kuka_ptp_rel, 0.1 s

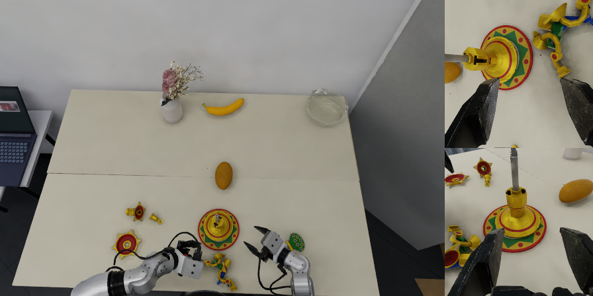R joints -7 -34 -11 -27 24 39 55, 275 -112 113, 54 77 -33, 82 -57 0, 51. L joints -56 78 -44 -55 -25 47 -40, 215 58 120, 29 -53 -80, -86 22 -45, 56. Camera 72 -42 1107, 46 3 -89, 3 -100 -2

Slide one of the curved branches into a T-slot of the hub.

R: PTP_REL {A1 0.32, A2 -1.72, A3 -3.26, A4 -2.02, A5 2.03, A6 3.97, A7 0.14}
R: GRIP(51.6)
L: PTP_REL {A1 -2.28, A2 -1.91, A3 -3.07, A4 -0.59, A5 2.51, A6 1.38, A7 -1.45}
L: GRIP(57.5)
